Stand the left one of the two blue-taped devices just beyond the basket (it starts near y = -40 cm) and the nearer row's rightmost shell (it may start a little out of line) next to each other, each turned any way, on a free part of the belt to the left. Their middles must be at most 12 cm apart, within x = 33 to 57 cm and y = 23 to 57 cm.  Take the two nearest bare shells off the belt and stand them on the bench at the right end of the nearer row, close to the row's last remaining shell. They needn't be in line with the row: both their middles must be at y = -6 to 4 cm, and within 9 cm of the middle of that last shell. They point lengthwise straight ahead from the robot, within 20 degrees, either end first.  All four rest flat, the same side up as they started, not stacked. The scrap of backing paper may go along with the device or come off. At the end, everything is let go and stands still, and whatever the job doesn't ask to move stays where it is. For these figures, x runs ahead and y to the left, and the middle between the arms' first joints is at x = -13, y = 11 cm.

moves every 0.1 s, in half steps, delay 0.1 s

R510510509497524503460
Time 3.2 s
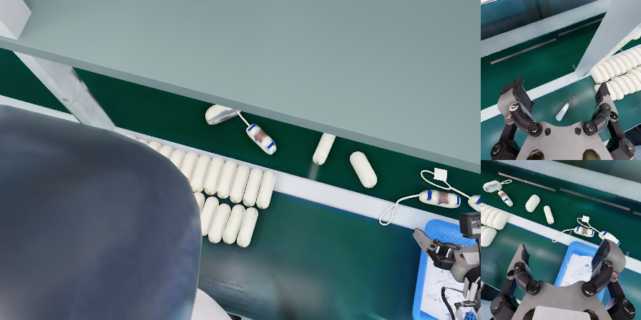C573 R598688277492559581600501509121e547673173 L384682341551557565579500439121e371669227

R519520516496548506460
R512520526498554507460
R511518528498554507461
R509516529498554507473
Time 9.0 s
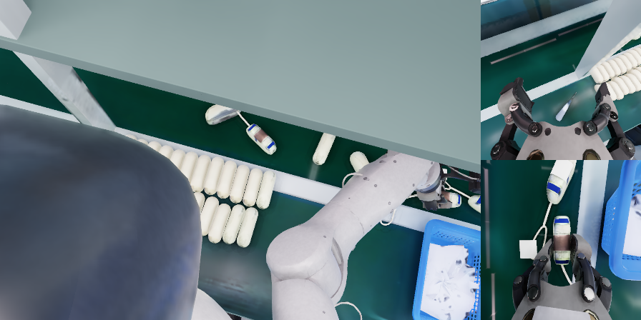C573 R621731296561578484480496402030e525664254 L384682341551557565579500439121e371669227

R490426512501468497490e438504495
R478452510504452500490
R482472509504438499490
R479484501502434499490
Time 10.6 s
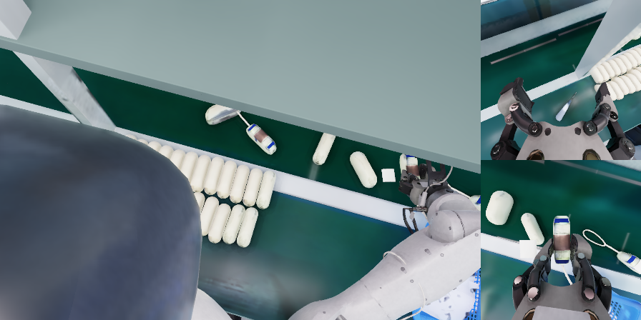C573 R596717311495576565600501507030e538679223 L384682341551557565579500439121e371669227

R484506502495430493490
R486514492493428492490
R489514489493428492490e713292488
R506512483491454493490e642336509
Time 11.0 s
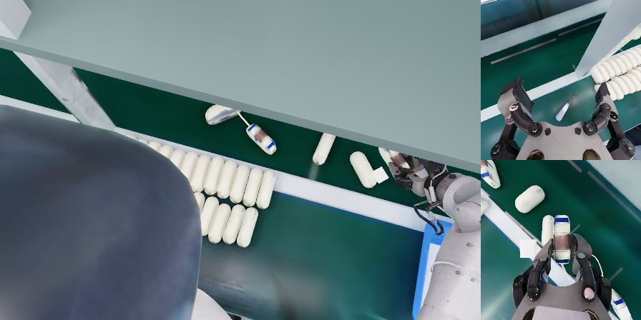C573 R587715317465574558586500551030e569666211 L384682341551557565579500439121e371669227

R525514469492474495490e588384507
R543516462491492493490e549430499
R536508478493500494490
R504496500
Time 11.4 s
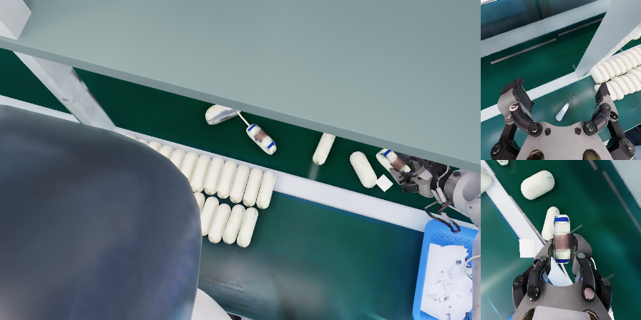C573 R589718314459577549577500564030e585649211 L384682341551557565579500439121e371669227

hold
hold
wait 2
R451498516500504500490
R399500532500508500490
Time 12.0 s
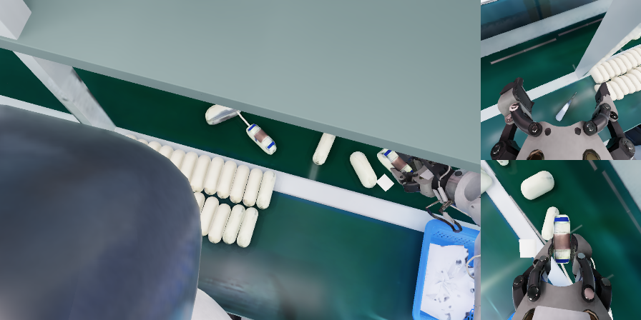C573 R589717314460577550578500562030e585648212 L384682341551557565579500439121e371669227

R355500535503502501490
R352500532503502501490
R350500533501502502490
R349498536501502502490
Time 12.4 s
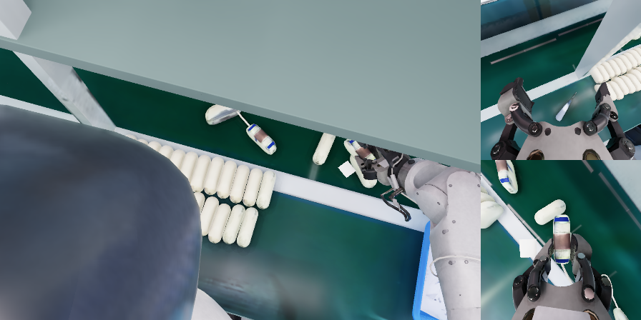C573 R567717322465577553583499556030e582652211 L384682341551557565579500439121e371669227

R350496537503502503490
R350494537503502503490
R351494537501504504490
R348492540503504503490e429556544
